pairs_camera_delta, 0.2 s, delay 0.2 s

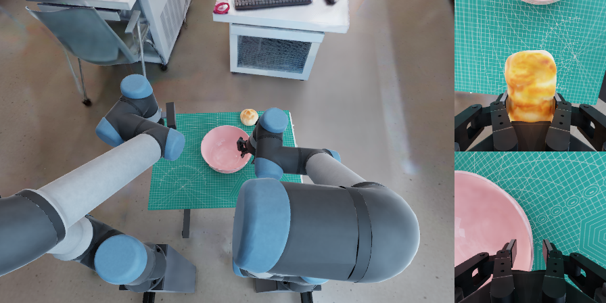R 82 23 988, -17 38 91, 85 52 -6, 36. L -238 -34 949, 2 49 87, 15 86 -48, 50. Camera 973, -2 -48 -88

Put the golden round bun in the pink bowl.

R: position x=+21 y=-83 z=-30 rotation rx=-0.8 ry=+3.8 rz=+5.6 | L: position x=+96 y=-7 z=+4 rotation rx=+0.1 ry=-7.2 rz=-12.9 grip=-40
